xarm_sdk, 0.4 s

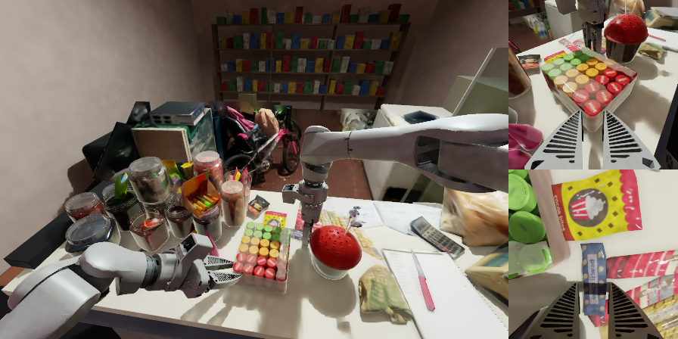R 548 -172 16, -2 -6 -100, 91 -42 0, 52. L 387 83 63, 39 -63 -67, -85 -53 0, 36. Base. Camera 52 24 627, 84 0 -54, -1 -100 0
right.set_servo_cartesian([547.7, -171.8, 15.8, 179.8, 3.8, 64.9])
right.set_gripper_position(368)
left.set_servo_cartesian([387.3, 83.4, 62.9, 179.8, -47.8, -57.6])
left.set_gripper_position(252)
base.move(0.0, 0.0, 0.0)

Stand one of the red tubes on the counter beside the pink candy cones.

right.set_gripper_position(343)
left.set_servo_cartesian([387.9, 81.6, 64.6, 180.0, -48.3, -58.0])
left.set_gripper_position(218)
base.move(-0.2, 0.1, 0.0)
